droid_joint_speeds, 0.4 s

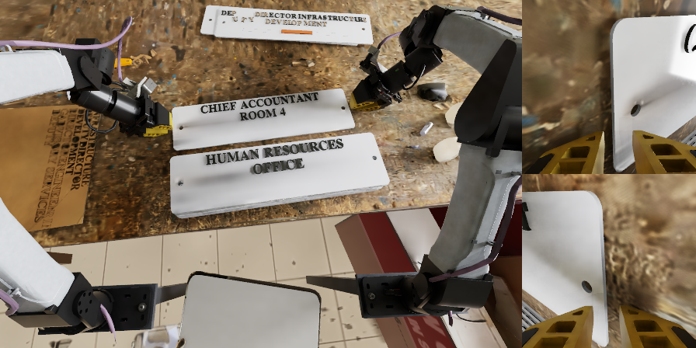R joints -7 143 119 -76 -34 -17, 447 -273 19, -9 58 -81, 8 -81 -59, 17. L joints 0 120 80 -46 35 -9, 392 213 22, 6 -58 -81, 11 -81 58, 19. Camera 54 4 554, 36 -3 -93, -4 -100 2

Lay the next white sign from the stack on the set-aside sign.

[-0.04, -0.13, 0.17, -0.32, 0.01, -0.04, 0.81, 0.02, -0.21, 0.10, -0.34, 0.00, 0.03, 0.80]
